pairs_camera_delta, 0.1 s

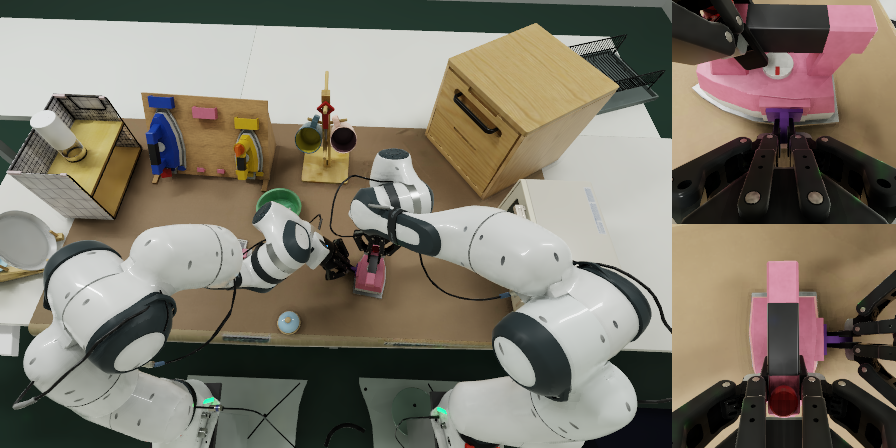R 108 97 1049, -6 75 66, -98 -18 11, 25. L 43 135 1087, 65 48 59, -19 86 -48, 9. Camera 1046, 1 -48 -88

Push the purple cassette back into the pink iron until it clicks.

R: position x=-25 y=+2 z=+5 rotation rx=-0.2 ry=-0.9 rz=+0.8 grip=-25 | L: position x=+28 y=+7 z=-4 rotation rx=-0.5 ry=+1.6 rz=+0.8 grip=-9
